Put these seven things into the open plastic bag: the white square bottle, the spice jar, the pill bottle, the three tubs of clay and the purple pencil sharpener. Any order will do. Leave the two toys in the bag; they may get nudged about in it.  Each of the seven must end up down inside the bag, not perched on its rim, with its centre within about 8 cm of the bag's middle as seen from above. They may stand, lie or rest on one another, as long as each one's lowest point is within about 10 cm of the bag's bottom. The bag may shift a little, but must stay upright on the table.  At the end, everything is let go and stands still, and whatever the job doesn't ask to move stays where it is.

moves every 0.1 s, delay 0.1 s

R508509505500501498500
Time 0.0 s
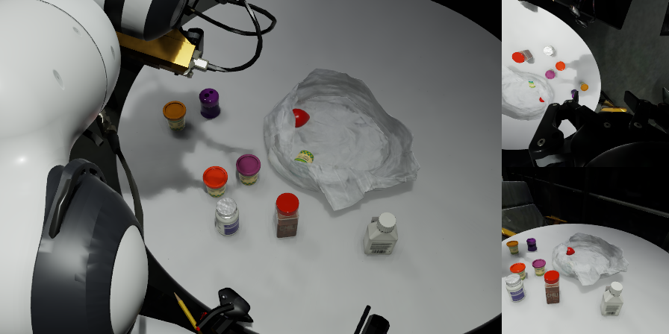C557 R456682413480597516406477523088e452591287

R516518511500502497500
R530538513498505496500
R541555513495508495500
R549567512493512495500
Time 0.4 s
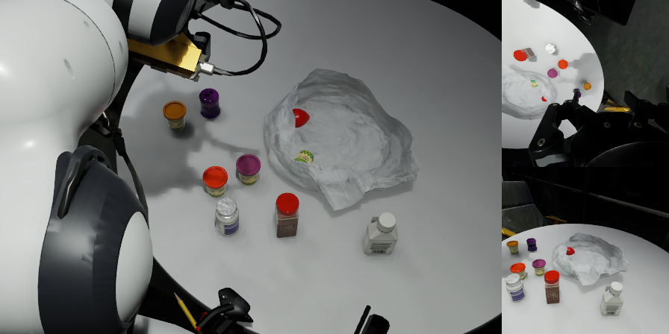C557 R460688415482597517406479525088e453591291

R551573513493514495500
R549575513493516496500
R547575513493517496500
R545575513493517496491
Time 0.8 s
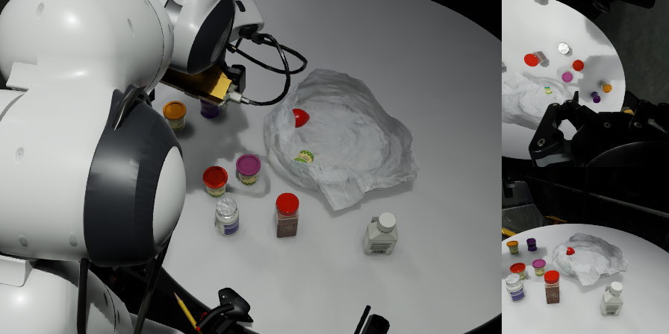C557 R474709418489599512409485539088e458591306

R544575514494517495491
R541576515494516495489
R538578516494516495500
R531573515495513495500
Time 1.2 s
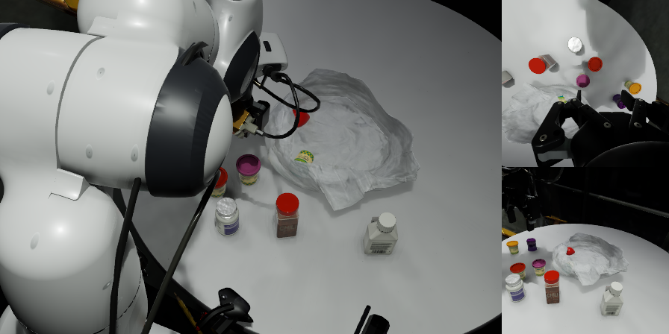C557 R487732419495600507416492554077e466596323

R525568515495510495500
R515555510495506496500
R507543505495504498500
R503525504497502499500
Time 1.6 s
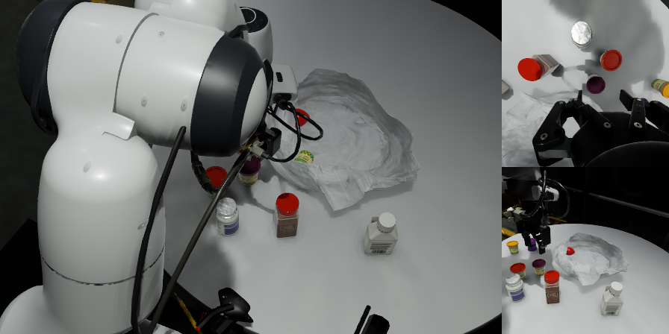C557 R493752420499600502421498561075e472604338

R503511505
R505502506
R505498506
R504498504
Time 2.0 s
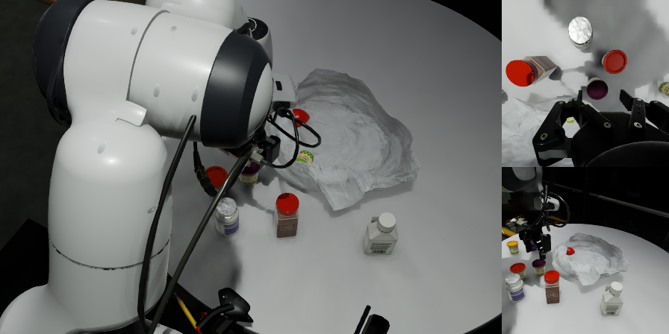C557 R493757420499600500421499562075e474607343

R504499503
R503499502
hold
hold
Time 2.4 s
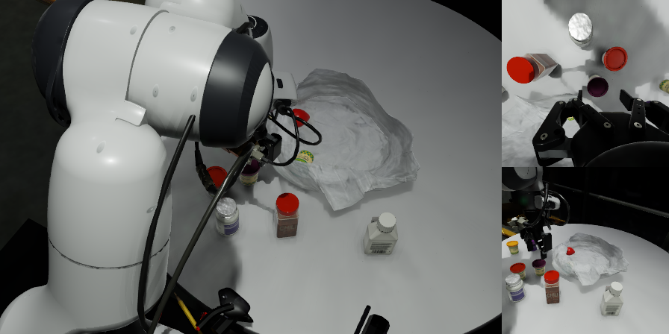C557 R494756421500600500422500562075e474607343

hold
hold
hold
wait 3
R501509504501500499500
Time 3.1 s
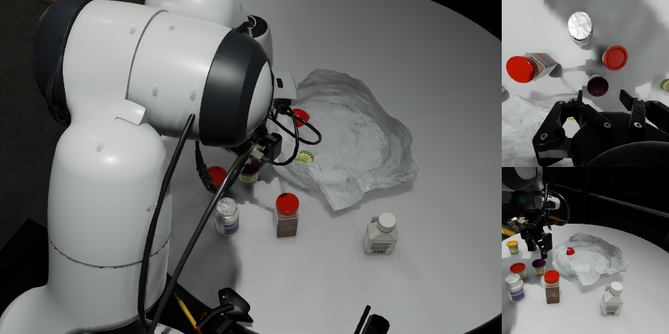C557 R494757421500600500422500562075e474608343

R502519508503500499500
R501529508503500499500
R501536508
R501534506
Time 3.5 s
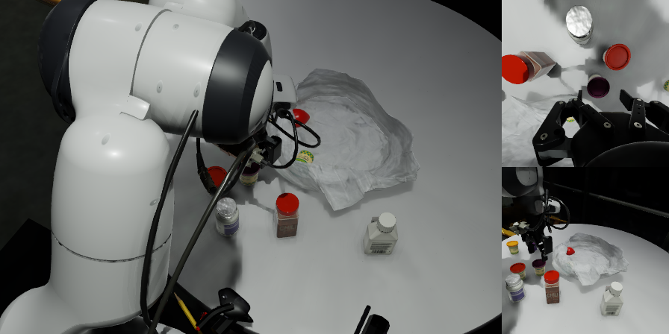C557 R494761422501600500422500562075e474610346

R501528506
R500518503501501500500
R499510499499501500500
R499504499
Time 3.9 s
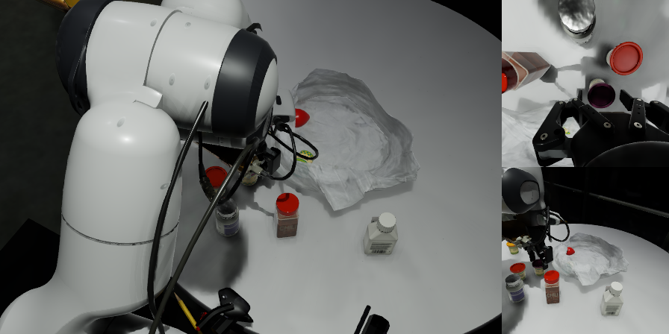C557 R494769422501600500422501563075e475615351

hold
hold
hold
R500499500501500500460
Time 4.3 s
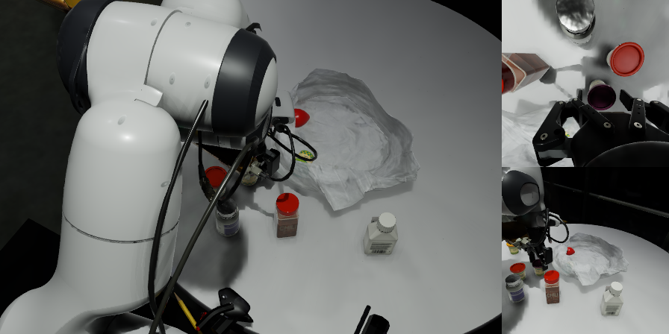C557 R494770421501600499422501563075e475615352

R500499500501500500460
R500499500501500500460
R500499500501500500464
R499487497499500501474
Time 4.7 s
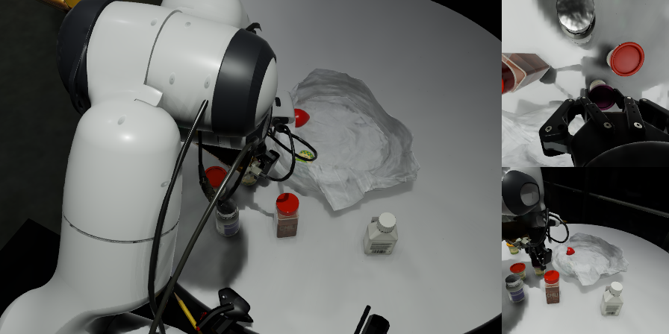C557 R494770421501600499422501563051e475615351

R497474493498500501475
R502449494498500501475
R506425496498501501475
R524420501499504501490
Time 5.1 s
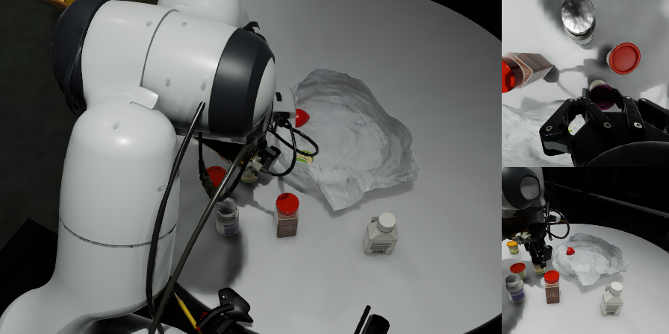C557 R495765421501600498422502563050e475613349

R540424505500507502490
R559450510500510502490
R572475514500512503490
R579498518500513503490
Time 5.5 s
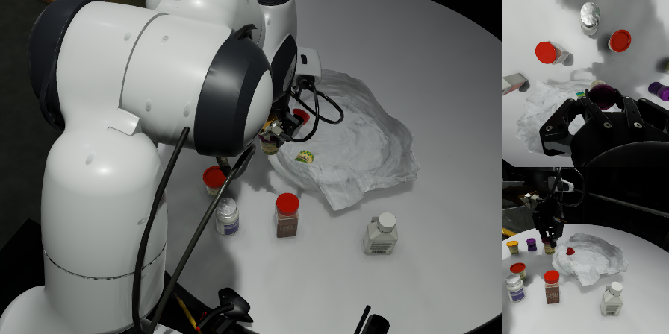C557 R508744424503600498428504570050e475606340

R581512523500513504490
R581522528500512504490
R580526531500511504490
R572530531500509504490
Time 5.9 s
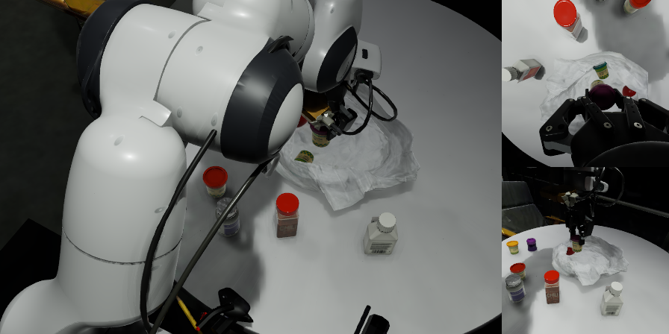C557 R533744428502600497440504580050e483612344

R564532530500506504490
R547531529502503503490
R534529527503500502490
R518521521503499502490
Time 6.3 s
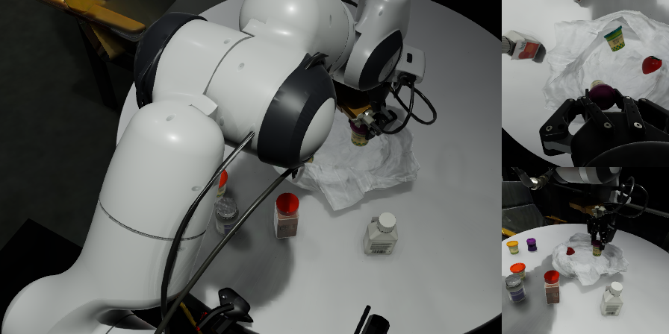C557 R552752434503600497447504585050e492624352

R508512516503499503490
R502505512502499503490
R501501508502498503490
R499500506502498503490
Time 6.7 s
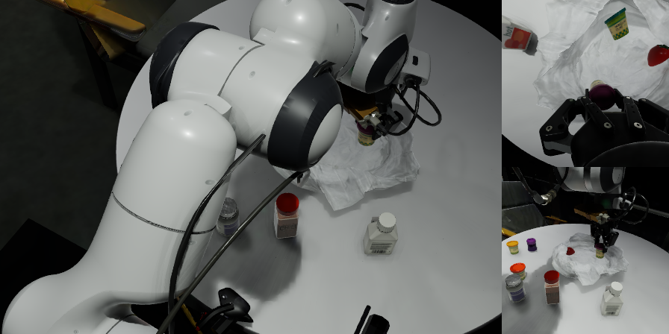C557 R556756437503600498447504585050e494630355

R498501504502498503490
R499502503501499503490
R499502501
hold
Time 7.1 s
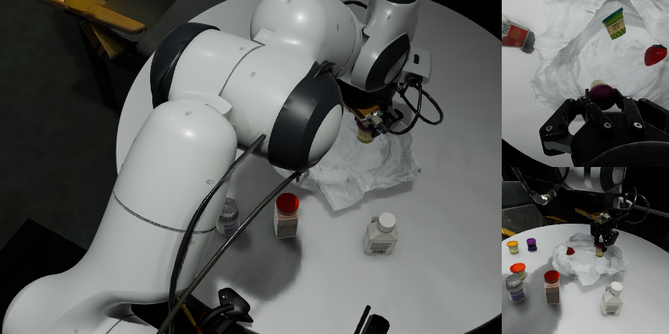C557 R555755438501600499446501584050e494630355

hold
hold
hold
hold
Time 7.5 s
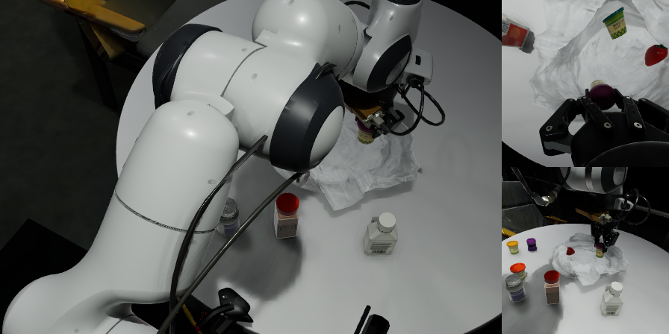C557 R556756438501600499446501584050e495631355

hold
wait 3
R502506502501501499490
R504513505503503498490
R504522506503503498490
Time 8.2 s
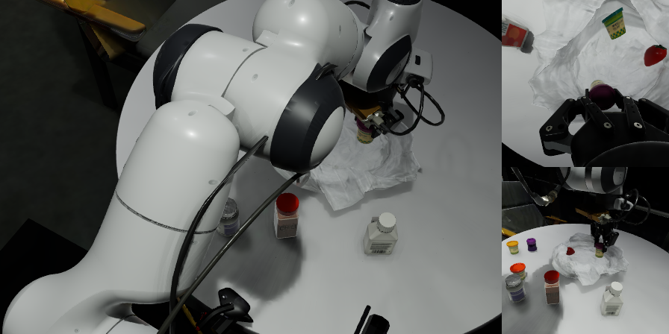C557 R555756438500600499446501584050e495631355

R504530506502503498490
R504530505502503498490
R504527507502502498490
R505521507502502498490
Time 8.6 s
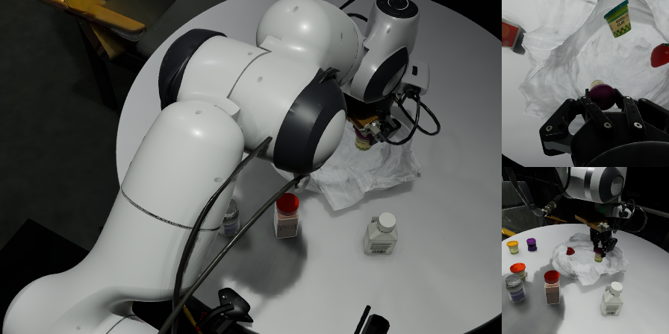C557 R555763438500600500447500585050e496635357

R505515507502502498490
R502510503501502499490
R498507499500502500490
R498505499
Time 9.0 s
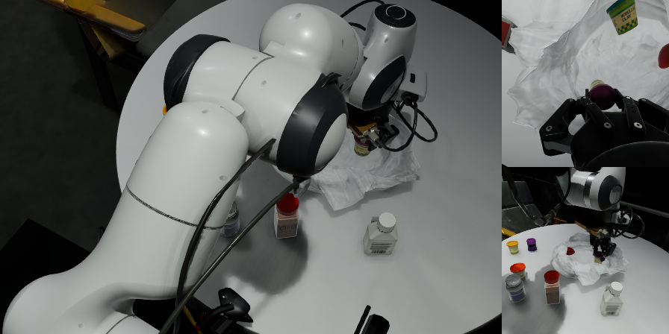C557 R556768438500600500447500585051e497638358

R499503500
R499502500
hold
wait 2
R500501500500502499514
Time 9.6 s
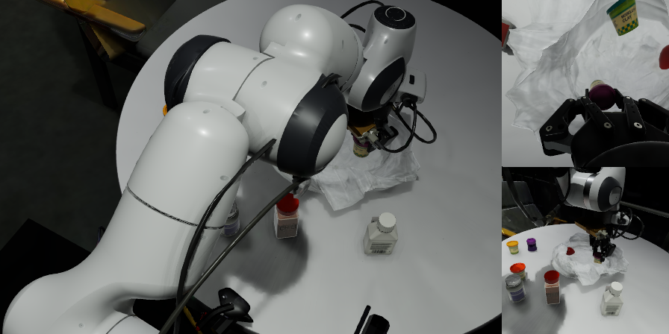C557 R555768438500600499447500585051e497638358

R500501500500502499512
R497489497499501500512
R495477494498500501505
R481465499
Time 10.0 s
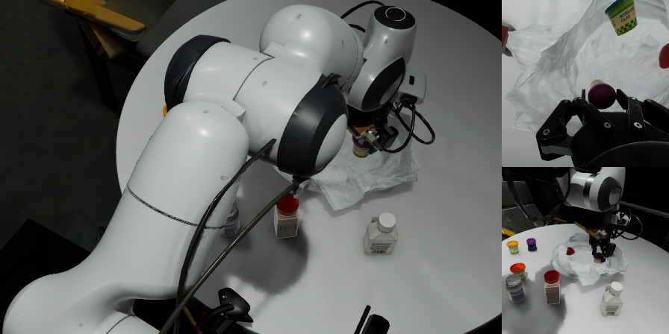C557 R555768438500600499448500586063e496637358

R466455503497501501500
R446456517500501499500
R432461528503502497500
R420473527502502498500
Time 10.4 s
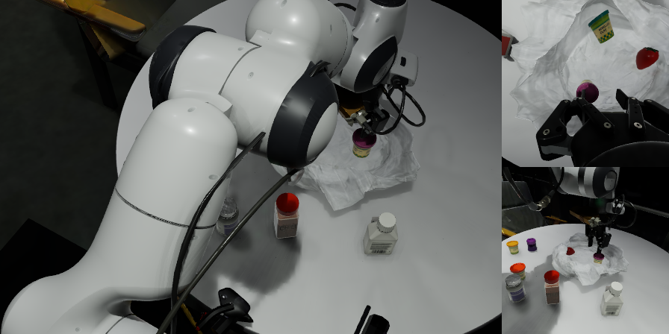C557 R547758444500600501450499586063e492632358

R416484524501502498500
R417493519500502498500
R419497517500503498500
R421500514498503499505
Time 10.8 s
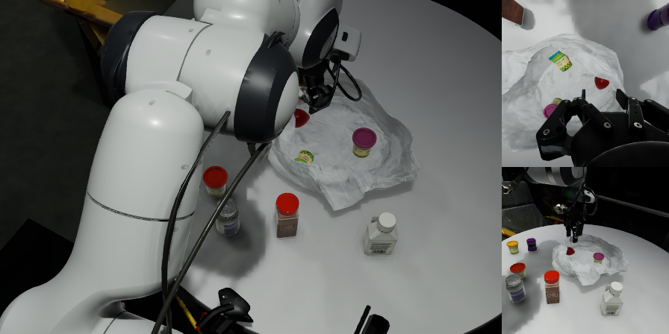C557 R520754455500600502452498588063e481628360

R421502511497503499505
R422503509496502499505
R422505508495502499500
R431505509495502498500
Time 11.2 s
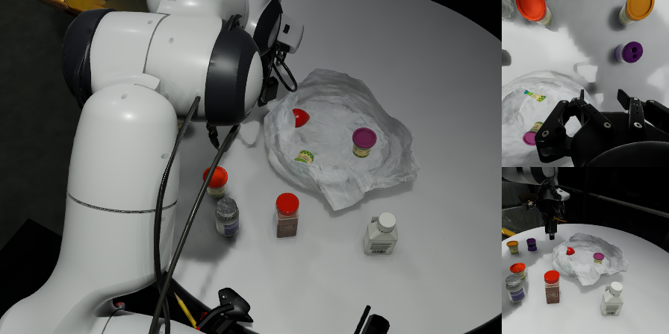C557 R494756461498600501455498589068e471627362

R440506512496501498500
R458504516498500497500
R472502519500500497500
R489501514500500497500
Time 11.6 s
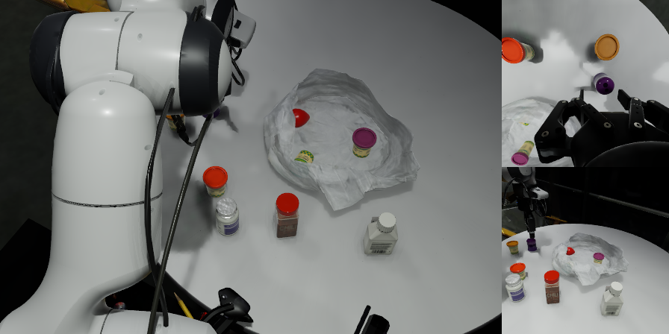C557 R473757464498600499456500590069e463628364

R500501509500500497500
R506501504499499497500
R507501502499499497500
R507501501499499497500
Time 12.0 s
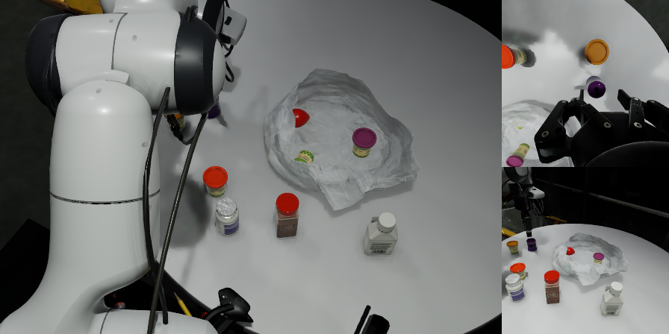C557 R470757467498600501456499590069e461630365

R506501500499499497500
R505501500
R504501500
R502500500
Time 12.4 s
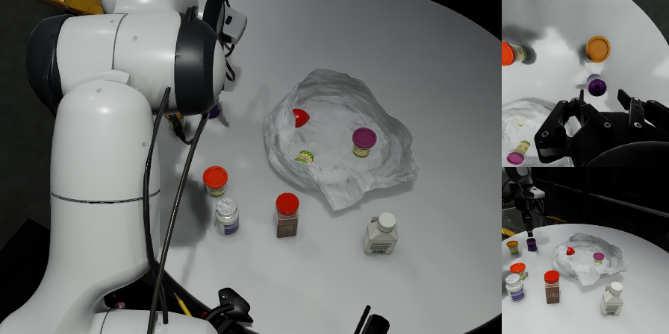C557 R471757467500600500456500590069e461630366

hold
hold
hold
hold
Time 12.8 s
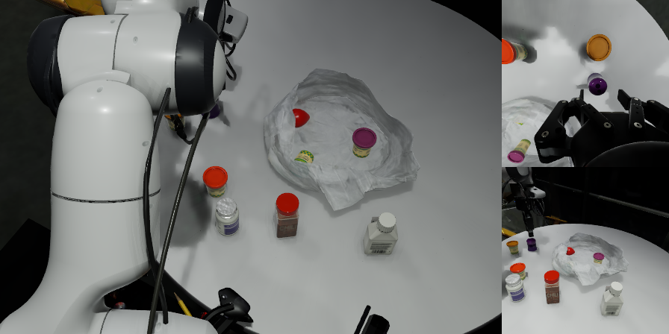C557 R472757467500600500456500590069e461631366

R500509504501501500500
R501518508503501500500
R501527509503501500500
R501533509503501500500
R501531508
R501526509
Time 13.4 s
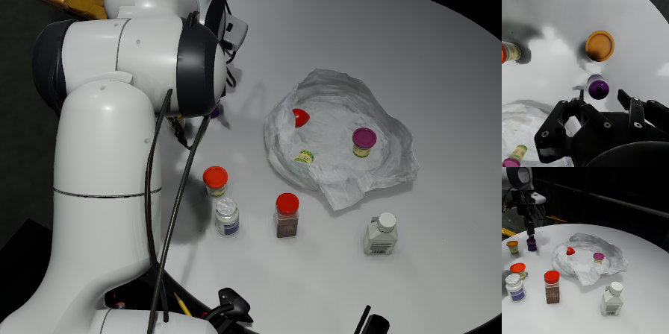C557 R472764468501600500456501590069e461635368

R500517504501501500500
R499509499500501501500
R499504499
hold
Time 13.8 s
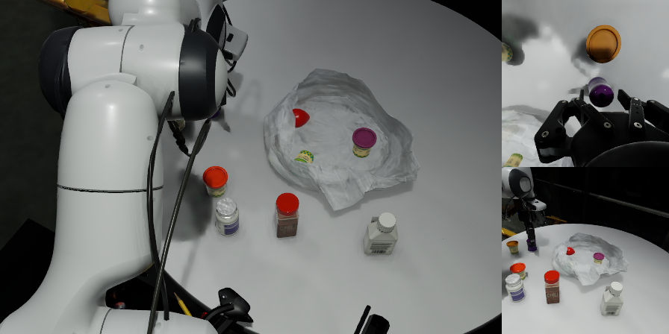C557 R472770468501600499457502590069e461639370

hold
hold
R499499500501500501460
R499499500501500501460
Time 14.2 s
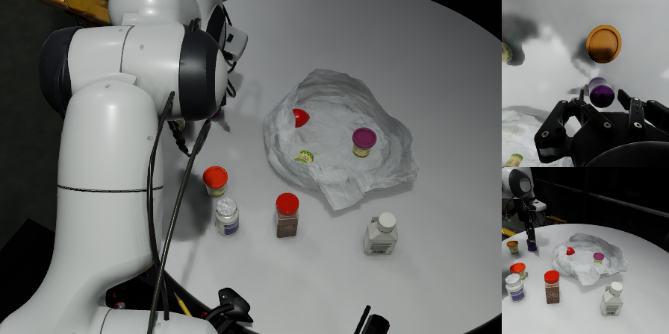C557 R472770468501600499457502590067e461639370

R499499500501500501460
R499499500501500501464
R501488496499500501474
R502478491498500501476
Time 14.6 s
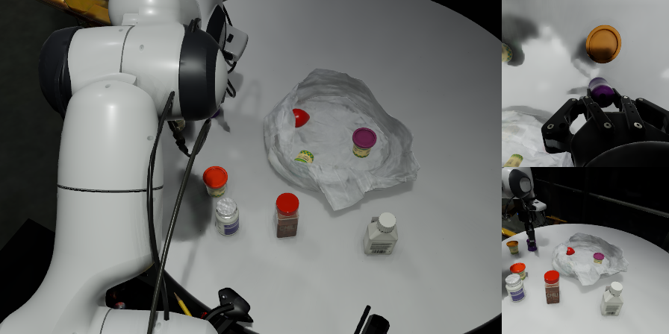C557 R472770468501600499457501590044e461638370

R515460485498501501476
R527445478497502501476
R543440469497503501490
R554443462498504502490
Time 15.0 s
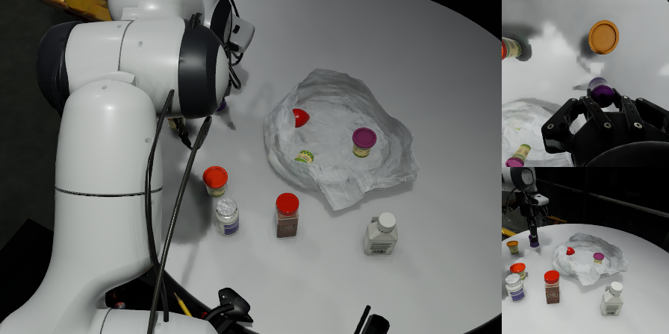C557 R477761467502600499460502591044e463634367

R561453457498504502490
R564463454498504503490
R563472453498504503490
R562477454498504503490
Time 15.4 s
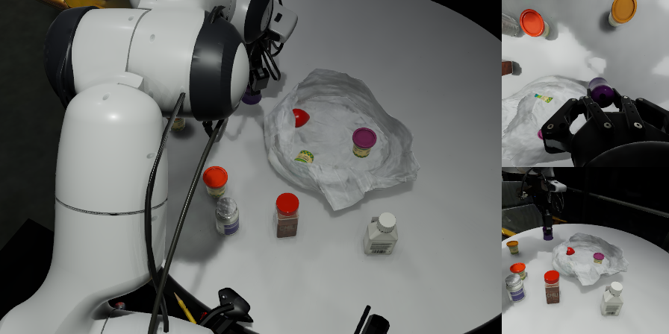C557 R498748459502600499466502594044e469624360

R562481455498504502490
R562484457498504502490
R565489464501503501490
R567493471503503500490
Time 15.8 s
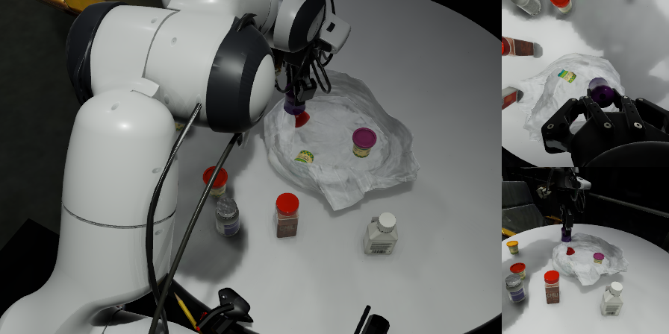C557 R521744448501600498473502596044e476620355

R557505477504502500490
R546515482503501500490
R525525486501499501490
R509531489499498502490
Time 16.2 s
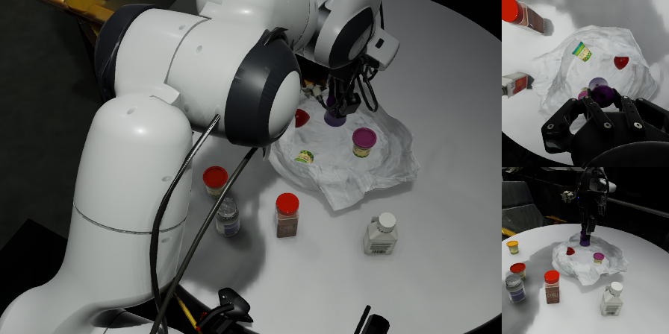C557 R540744441502600500477500597044e482620353

R500525495499497502490
R497516500
R498506502
R498501504
